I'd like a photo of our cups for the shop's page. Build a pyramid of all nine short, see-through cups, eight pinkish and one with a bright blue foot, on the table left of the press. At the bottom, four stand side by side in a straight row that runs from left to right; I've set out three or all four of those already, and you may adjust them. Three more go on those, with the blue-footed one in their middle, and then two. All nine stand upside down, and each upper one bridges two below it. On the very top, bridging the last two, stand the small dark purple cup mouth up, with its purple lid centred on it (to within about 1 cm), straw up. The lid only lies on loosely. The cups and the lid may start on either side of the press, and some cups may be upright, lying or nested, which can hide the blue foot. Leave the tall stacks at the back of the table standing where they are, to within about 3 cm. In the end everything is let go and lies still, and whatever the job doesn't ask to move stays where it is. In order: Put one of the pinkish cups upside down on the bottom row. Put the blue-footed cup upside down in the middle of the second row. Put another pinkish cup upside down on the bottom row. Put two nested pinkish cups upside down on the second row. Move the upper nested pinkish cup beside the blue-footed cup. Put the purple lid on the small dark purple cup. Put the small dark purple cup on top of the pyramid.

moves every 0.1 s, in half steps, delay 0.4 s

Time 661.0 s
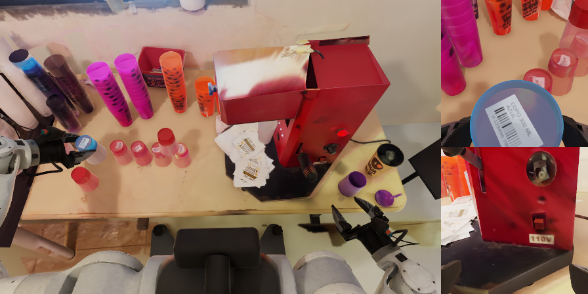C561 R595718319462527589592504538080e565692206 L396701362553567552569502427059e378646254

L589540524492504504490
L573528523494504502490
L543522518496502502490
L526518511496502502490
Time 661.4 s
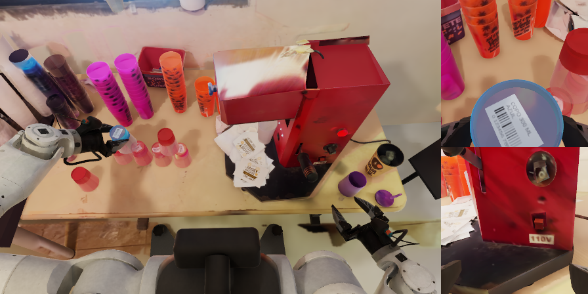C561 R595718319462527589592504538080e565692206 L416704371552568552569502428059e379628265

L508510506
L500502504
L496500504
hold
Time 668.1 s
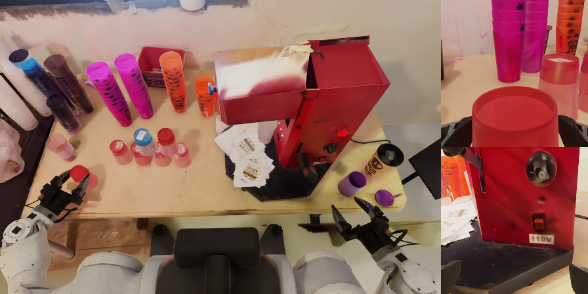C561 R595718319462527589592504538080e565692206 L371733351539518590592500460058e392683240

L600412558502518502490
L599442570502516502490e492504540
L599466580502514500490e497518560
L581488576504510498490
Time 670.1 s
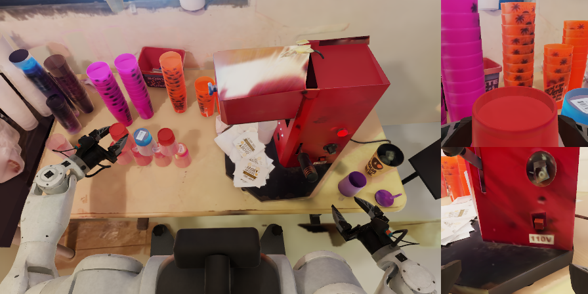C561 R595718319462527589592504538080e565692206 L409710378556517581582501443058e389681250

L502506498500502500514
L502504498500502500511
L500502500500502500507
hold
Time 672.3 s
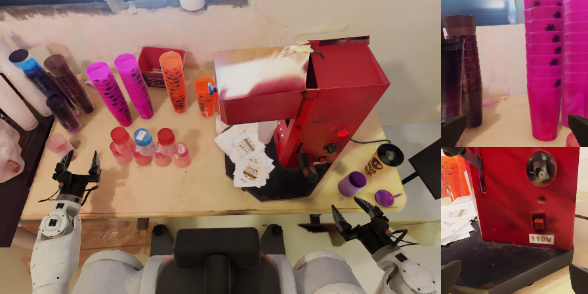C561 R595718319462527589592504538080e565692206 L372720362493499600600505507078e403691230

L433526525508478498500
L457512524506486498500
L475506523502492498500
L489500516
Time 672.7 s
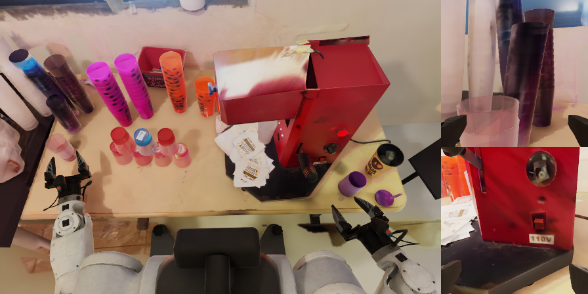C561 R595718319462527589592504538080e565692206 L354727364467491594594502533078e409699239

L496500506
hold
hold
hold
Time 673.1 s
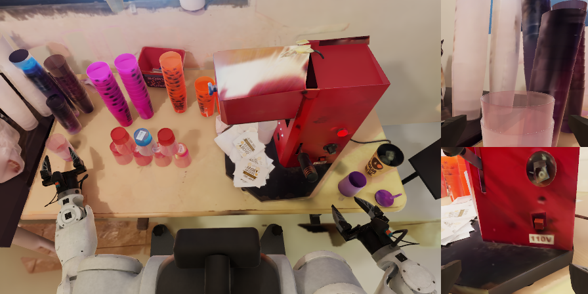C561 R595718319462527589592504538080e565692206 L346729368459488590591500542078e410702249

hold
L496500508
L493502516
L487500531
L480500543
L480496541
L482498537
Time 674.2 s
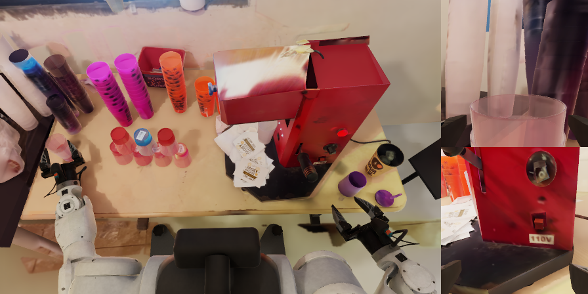C561 R595718319462527589592504538080e565692206 L342730377459488590591500542078e409700261

L498500502500500500489
L498500500500500500490
L500500500500500500490
L500500500500500500490
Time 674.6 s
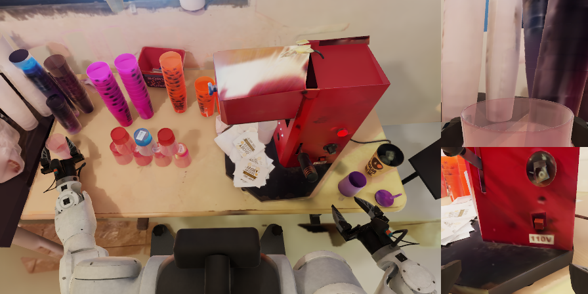C561 R595718319462527589592504538080e565692206 L341730380458488590591501542071e409699265

L500486500
L500472500
L500462500
L500462498
L500478498
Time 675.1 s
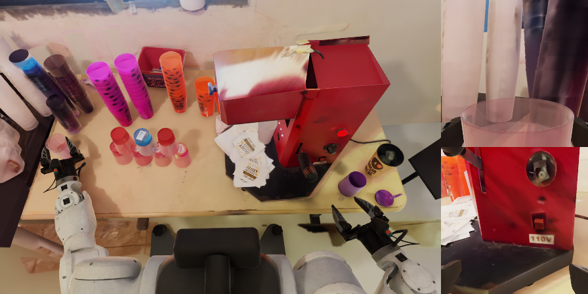C561 R595718319462527589592504538080e565692206 L341730380458488590591501542070e409699265

L498490498
hold
hold
hold
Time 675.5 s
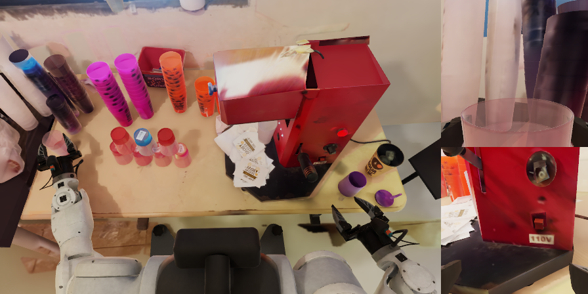C561 R595718319462527589592504538080e565692206 L341723380459488590591501542070e408699261

L498484500
L500472500
L500442500
L500422500
L512402499501502522490
L526400497498502544490
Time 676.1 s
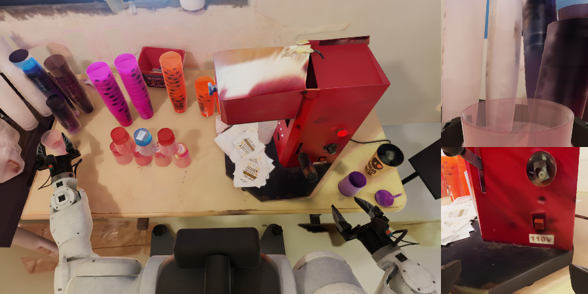C561 R595718319462527589592504538080e565692206 L341721380458488590591501542070e407699259

L548420498493500562490
L564438499491500572490
L576458499489502574490
L578462499487500573490e491490476
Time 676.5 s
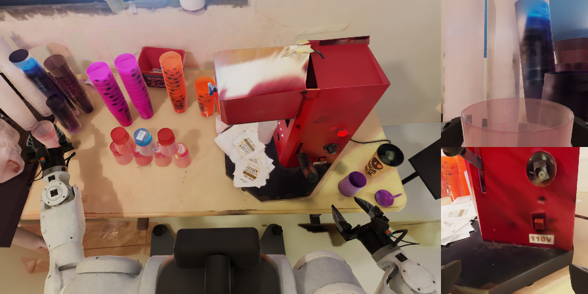C561 R595718319462527589592504538080e565692206 L342703380460483590589515542070e403696253

L582470500485500571490e493490476
L584472498485498571490
L586478498485498573490
L592482498483500571490
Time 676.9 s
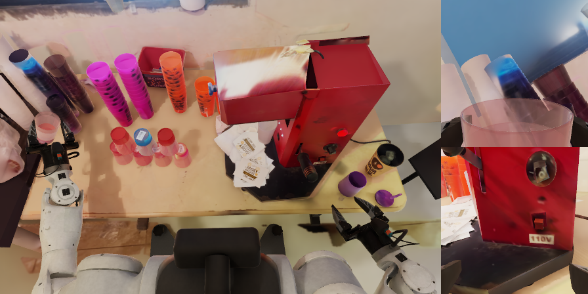C561 R595718319462527589592504538080e565692206 L356692380472472592567563539070e399693247

L594490498481500571490
L598492496481500571490
L600498496481500571490
L602502497481500571490
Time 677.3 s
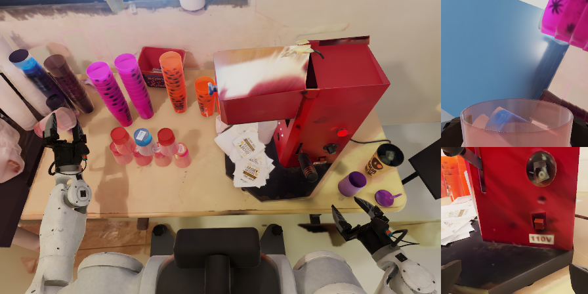C561 R595718319462527589592504538080e565692206 L373687379486472595523592531070e395688243

L602508497481500571490
L604510497479502571490
L604514499479502571490
L604514497481504571490e476454539
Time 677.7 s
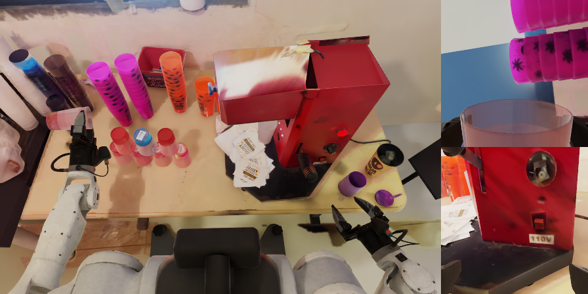C561 R595718319462527589592504538080e565692206 L392686379496481598470594517070e388678241

L600516498483504567490e490482538
L594516500487502565490
L590520500487502563490
L586522500489502560490
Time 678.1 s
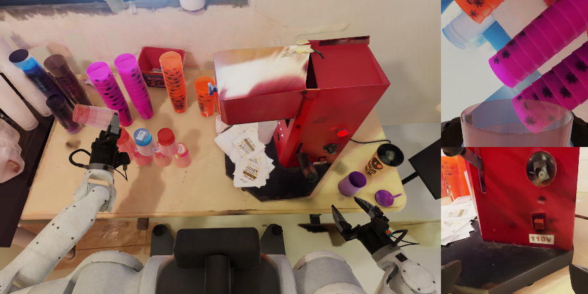C561 R595718319462527589592504538080e565692206 L412689379502497600425566503070e382668246

L568518501494502550490
L554518502494500540490
L534516503497500528490
L522512501499502516490
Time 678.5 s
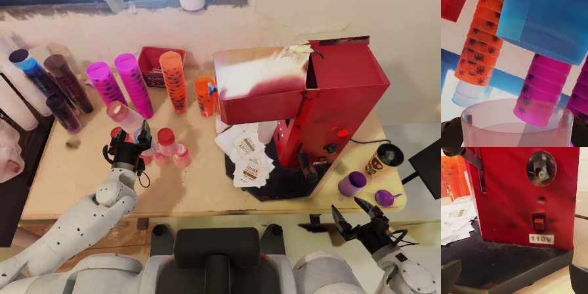C561 R595718319462527589592504538080e565692206 L430695378501509600403523499070e383670252

L506508502500500508490
hold
hold
hold
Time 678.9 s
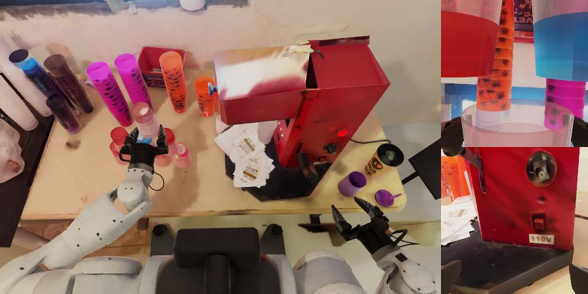C561 R595718319462527589592504538080e565692206 L438698378499512599400501499070e386677255

hold
L500508496
L500514494
L502522492
L502522494
L500518496
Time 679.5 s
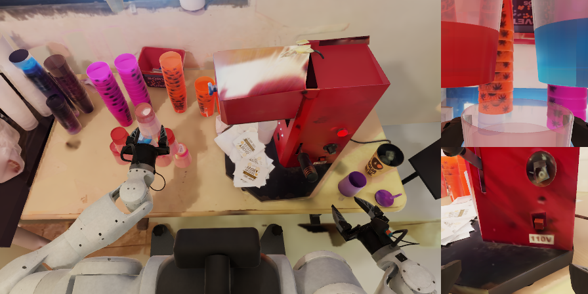C561 R595718319462527589592504538080e565692206 L438699378499512599400499499070e387678256

L500512498
L500506498500500500514
L502504498500500500511
L502502500500500500508
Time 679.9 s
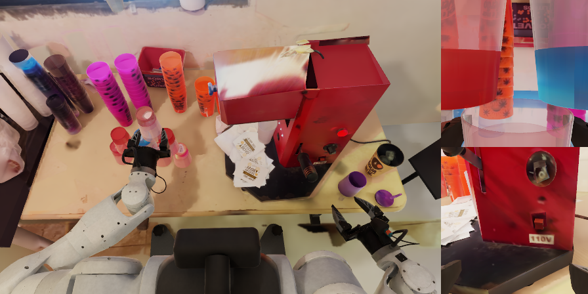C561 R595718319462527589592504538080e565692206 L438702377499512599400499499070e387679255

hold
hold
hold
L500494500
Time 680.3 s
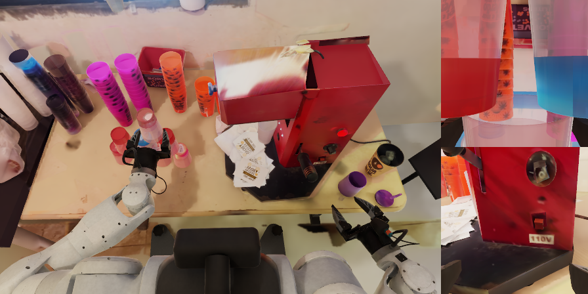C561 R595718319462527589592504538080e565692206 L438703377499512599400499499079e388679255

L500486500
L500466502
L500452502
L500434504
L502426504
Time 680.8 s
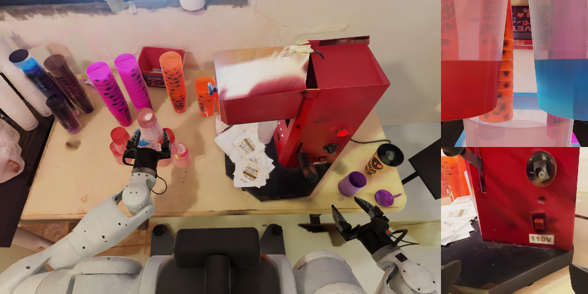C561 R595718319462527589592504538080e565692206 L438702377499512599400499499079e387678255

L502428504
L502438502
L502456502
L502470502
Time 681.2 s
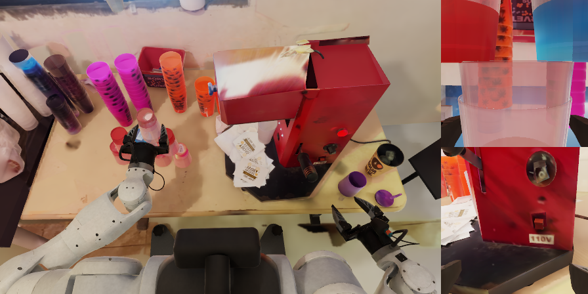C561 R595718319462527589592504538080e565692206 L438692378498513599400499498079e385675256

L502484500500500498467
L502490500500500500467
L502494500500500500479
L502496500500500500490
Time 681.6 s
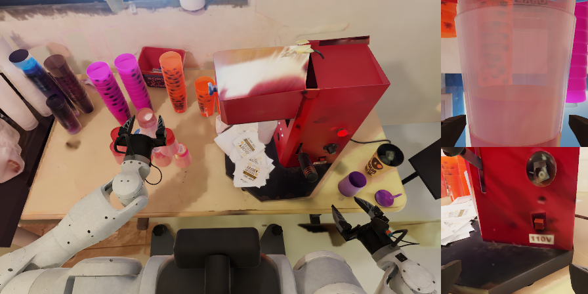C561 R595718319462527589592504538080e565692206 L438683378499512599400499499079e384672257

L502498500500500500490
L502498500502502498490
hold
hold
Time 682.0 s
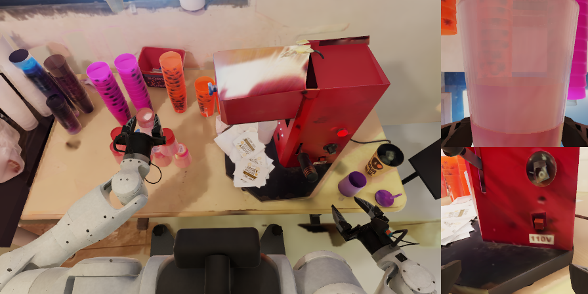C561 R595718319462527589592504538080e565692206 L438682378498513599400499498057e384672257

hold
hold
L498490500
L500480500
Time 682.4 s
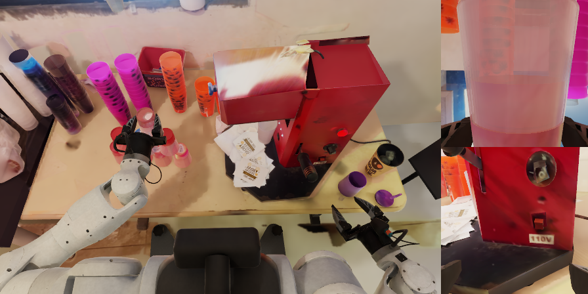C561 R595718319462527589592504538080e565692206 L438682378499512599400500499057e384671257

L502474498
L502470500
L502480500
L502490500
hold
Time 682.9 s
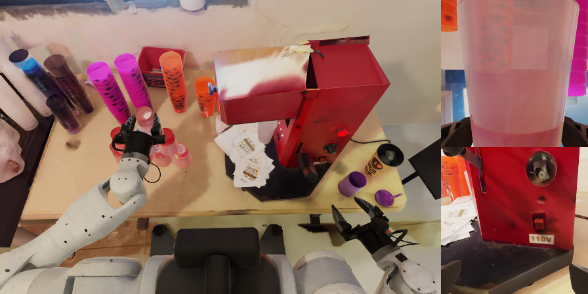C561 R595718319462527589592504538080e565692206 L438680378499512599400500499057e383671257

hold
hold
L502486500
L502472500
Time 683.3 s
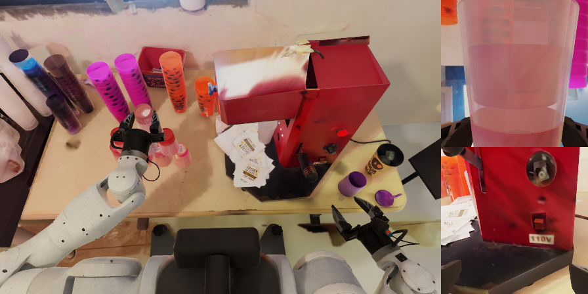C561 R595718319462527589592504538080e565692206 L438677378499512599400500499057e383669258

L500440500
L500418500
L486402501502506502490
L470402501502510502490
L432434501504520502490
L410474502502530502490
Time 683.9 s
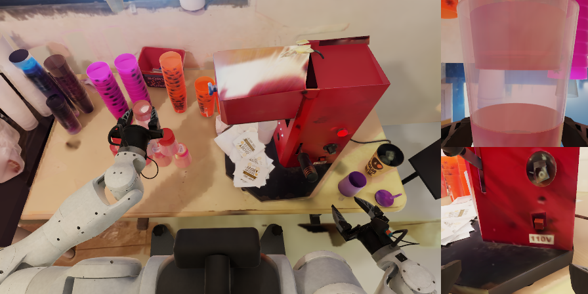C561 R595718319462527589592504538080e565692206 L438668378499513599400500499057e381662257

L382524503500532508490e532282455
L374544502504530508490e523408477
L426586501500526506490
L474608501498522504490
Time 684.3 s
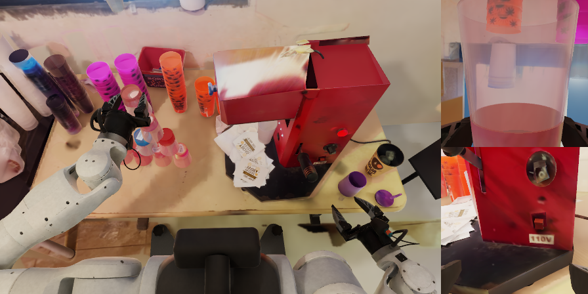C561 R595718319462527589592504538080e565692206 L434656378513512598401503513057e377641255

L500602498496514498490
L496586500498506498490
L502558500
L498538502
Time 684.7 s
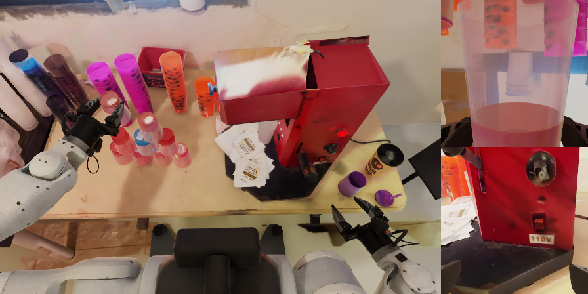C561 R595718319462527589592504538080e565692206 L419666379535511593406498535057e379622251

L498516502
L498508500
hold
hold
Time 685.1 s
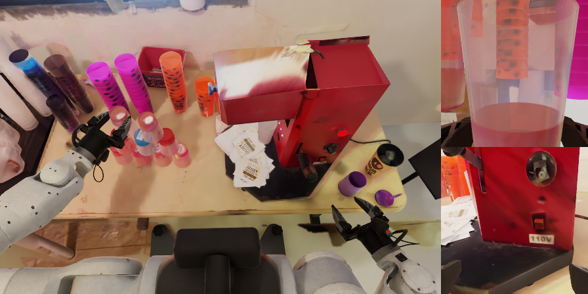C561 R595718319462527589592504538080e565692206 L419682379540512591408499540057e377634254

hold
L498508498
L500516496
L498522496
L498522496
L498516498
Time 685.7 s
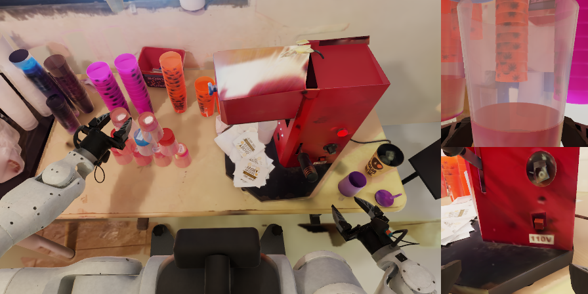C561 R595718319462527589592504538080e565692206 L419683378540512591408499540057e377636254

L498510500
L498506500500498500514
L498504500500498500511
L500504498500500500507
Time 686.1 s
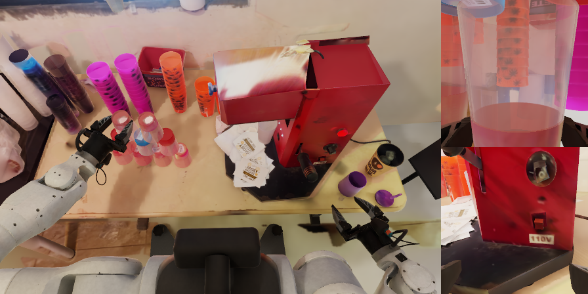C561 R595718319462527589592504538080e565692206 L419686378540512591408499540057e377638254

L502502498
hold
hold
hold
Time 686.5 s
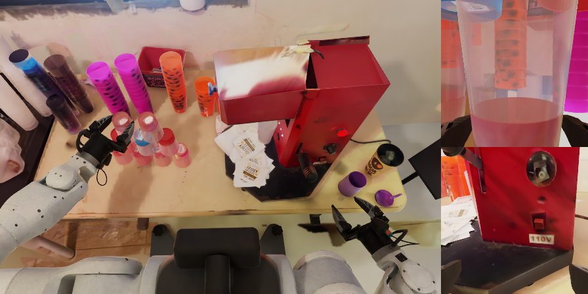C561 R595718319462527589592504538080e566692206 L419687378539512591408499539067e377638254

R514508501498504500500 L496500490
R526514501498506500500 L493496482
R556528502492518498500 L484490461
R580540504488528495500 L476486445
R594550502486536495500 L451494434500508502506
R604556501484540495500 L429500431500516500506
R608558503484538495500 L401504436502518502509
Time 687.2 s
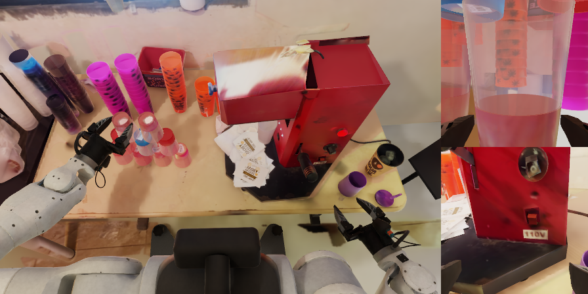C561 R601721319468529590595505532080e566692207 L417685374539511591408500539067e377632254

R610558505484536495500 L391502439504520502506
R608554511488530497500 L384504443504520504505
R603552515490526498500 L384504447504522504500
R587544520492520498500 L394500453496522506500
